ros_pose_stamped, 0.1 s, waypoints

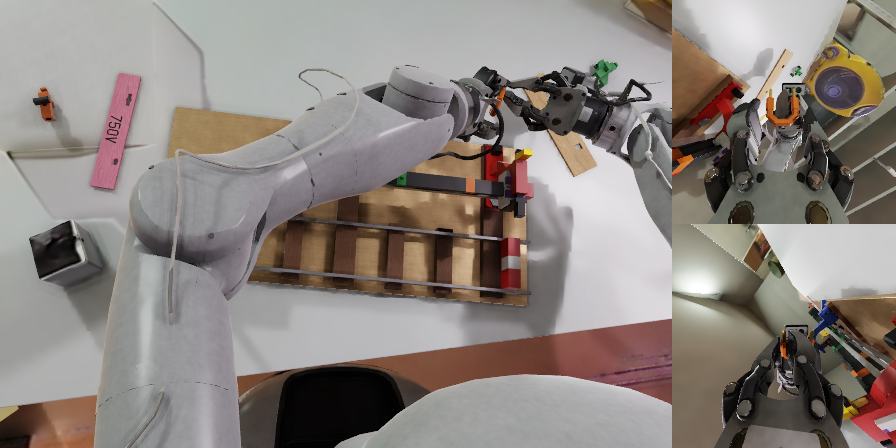R 551 -188 125, 44 87 -22, -71 19 -68, 10. L 525 -161 135, 38 -71 -59, 72 -17 68, 55. Camera 155 195 868, 23 -14 -96, -3 -99 14
right_pose: {position: {x: 0.5506, y: -0.1880, z: 0.1251}, orientation: {x: -0.630, y: 0.462, z: 0.104, w: 0.615}}
right_gripper: {position: 0.0096}
left_pose: {position: {x: 0.5249, y: -0.1613, z: 0.1349}, orientation: {x: 0.765, y: 0.457, z: -0.021, w: 0.454}}
left_gripper: {position: 0.0551}

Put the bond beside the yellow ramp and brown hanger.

right_pose: {position: {x: 0.5499, y: -0.1885, z: 0.1254}, orientation: {x: -0.630, y: 0.462, z: 0.104, w: 0.615}}
right_gripper: {position: 0.0000}
left_pose: {position: {x: 0.5256, y: -0.1641, z: 0.1324}, orientation: {x: 0.765, y: 0.456, z: -0.021, w: 0.454}}
left_gripper: {position: 0.0556}
